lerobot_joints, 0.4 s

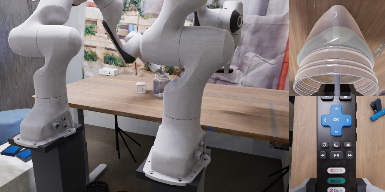R joints 0 1 -9 -141 0 142 -56, 473 -322 205, 1 0 -100, 100 4 1, 41. L joints 14 39 -31 -110 -50 154 -25, 636 36 130, 18 -66 -73, 96 27 0, 6. Camera -679 -429 417, 88 39 -29, 40 -92 0
{"right_j1.pos": 0.1, "right_j2.pos": 0.9, "right_j3.pos": -8.7, "right_j4.pos": -140.9, "right_j5.pos": 0.4, "right_j6.pos": 141.8, "right_j7.pos": -56.1, "right_grip.pos": 52, "left_j1.pos": 14.1, "left_j2.pos": 38.5, "left_j3.pos": -31.3, "left_j4.pos": -109.7, "left_j5.pos": -50.5, "left_j6.pos": 153.8, "left_j7.pos": -24.6, "left_grip.pos": 8}

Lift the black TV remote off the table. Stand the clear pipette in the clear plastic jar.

{"right_j1.pos": 0.1, "right_j2.pos": 0.8, "right_j3.pos": -8.7, "right_j4.pos": -141.0, "right_j5.pos": 0.3, "right_j6.pos": 141.9, "right_j7.pos": -56.0, "right_grip.pos": 0, "left_j1.pos": 14.0, "left_j2.pos": 38.9, "left_j3.pos": -31.4, "left_j4.pos": -109.3, "left_j5.pos": -50.3, "left_j6.pos": 153.9, "left_j7.pos": -24.7, "left_grip.pos": 0}
